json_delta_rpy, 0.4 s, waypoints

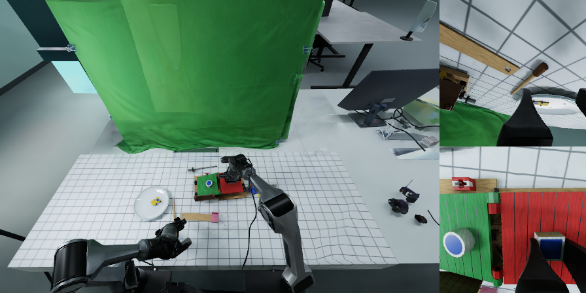R 423 -81 72, 16 9 -98, 14 -99 -6, 30. L 196 194 58, 55 23 -80, -54 83 -14, 59. Camera -58 -43 899, 65 2 -76, 2 -100 -1

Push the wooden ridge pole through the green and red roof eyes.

{"right": {"position": {"x": -0.1, "y": 0.1, "z": 0.1}, "rotation": {"roll": 0.2, "pitch": 0.1, "yaw": 0.6}, "grip": 0.00}, "left": {"position": {"x": -6.0, "y": -9.8, "z": -6.0}, "rotation": {"roll": 8.0, "pitch": 1.0, "yaw": -18.8}, "grip": 0.61}}
